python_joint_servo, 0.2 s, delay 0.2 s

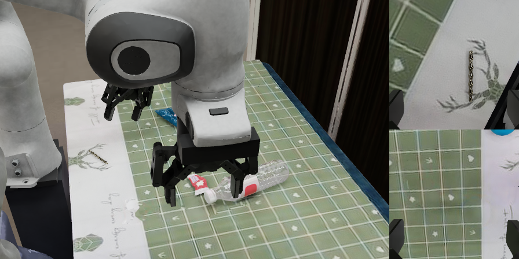R joints -1 -40 -1 -153 0 112 44, 329 -259 307, -1 1 -100, -100 1 1, 85. L joints 13 -12 0 -164 -11 126 33, 238 272 101, -38 -24 -89, -75 -48 45, 85. Camera 214 -730 775, 17 79 -59, 98 -21 0
right.servo_j([-0.013, -0.707, -0.016, -2.676, 0.001, 1.959, 0.770])
right.gripper.move(0.085)
left.servo_j([0.223, -0.207, -0.004, -2.865, -0.196, 2.204, 0.580])
left.gripper.move(0.085)

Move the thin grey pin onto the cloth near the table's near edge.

left.servo_j([0.218, -0.203, -0.005, -2.869, -0.198, 2.210, 0.583])
